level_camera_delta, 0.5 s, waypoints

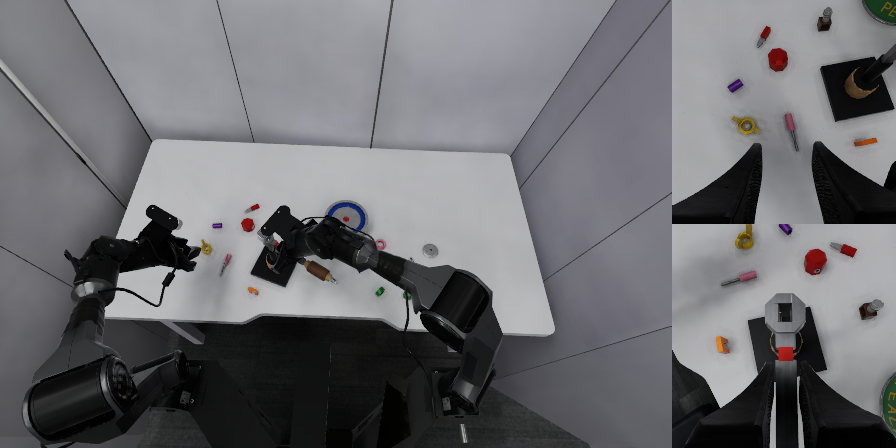R -106 778 374, -46 84 28, 54 1 84, 14. L -321 760 365, 31 82 49, 86 -1 -52, 32. Camera 936, 2 87 49, 100 -2 0

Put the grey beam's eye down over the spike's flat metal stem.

R501501499500500500486 L500500500500500500499
